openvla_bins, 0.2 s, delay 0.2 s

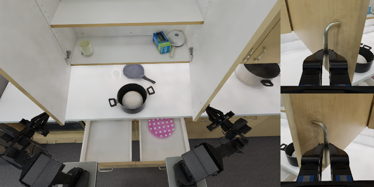R 353 76 835, -51 -72 47, 86 -44 26, 8. L -487 104 830, 42 -76 49, 91 35 -23, 8. Camera 1179, -1 -54 -84

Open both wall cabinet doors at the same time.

127 128 128 128 128 128 0 129 128 128 129 127 128 0
